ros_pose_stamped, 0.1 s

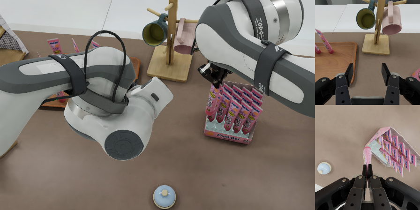R 499 -94 264, 0 -1 -100, 58 -81 1, 5. L 521 101 205, 85 2 -52, 1 -100 -1, 58. Camera 2 2 851, 57 7 -82, 12 -99 -1
right_pose: {position: {x: 0.4988, y: -0.0938, z: 0.2636}, orientation: {x: 0.952, y: 0.306, z: 0.001, w: 0.004}}
right_gripper: {position: 0.0052}
left_pose: {position: {x: 0.5206, y: 0.1013, z: 0.2051}, orientation: {x: -0.873, y: -0.004, z: -0.488, w: 0.008}}
left_gripper: {position: 0.0578}

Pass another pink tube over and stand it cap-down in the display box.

right_pose: {position: {x: 0.5020, y: -0.1193, z: 0.2499}, orientation: {x: 0.932, y: 0.362, z: 0.005, w: 0.013}}
right_gripper: {position: 0.0003}
left_pose: {position: {x: 0.5457, y: 0.1289, z: 0.1888}, orientation: {x: -0.869, y: -0.040, z: -0.492, w: 0.022}}
left_gripper: {position: 0.0583}
